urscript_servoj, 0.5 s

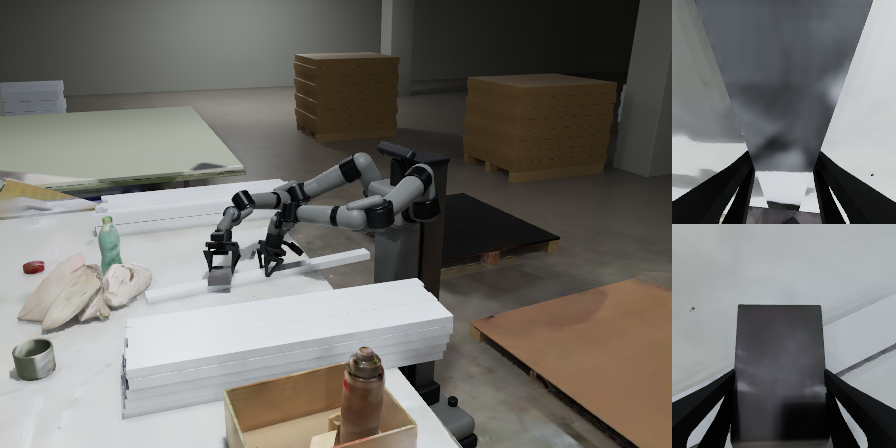R joints -55 24 -30 -79 11 52 -58, 672 -82 53, 31 53 -79, 86 -51 0, 66. L joints -76 19 -66 -87 -37 -34 -71, 525 -63 25, 31 -3 -95, 10 100 0, 46. Torso joints 516. Base. Camera 1276 1587 848, -50 -80 -34, -85 53 0
servoj([-0.9573, 0.4176, -0.5215, -1.3766, 0.1919, 0.9138, -1.0157]) # right
rq_move(68) # right
servoj([-1.3252, 0.3357, -1.1541, -1.5204, -0.6449, -0.5925, -1.2456]) # left
rq_move(126) # left
set_torso([0.516])
set_base([0.000, 0.000, 0.0000])

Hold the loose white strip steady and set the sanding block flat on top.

servoj([-0.9509, 0.4048, -0.5215, -1.3721, 0.1870, 0.9063, -1.0031]) # right
rq_move(100) # right
rq_move(163) # left
set_base([0.000, 0.000, -0.0002])
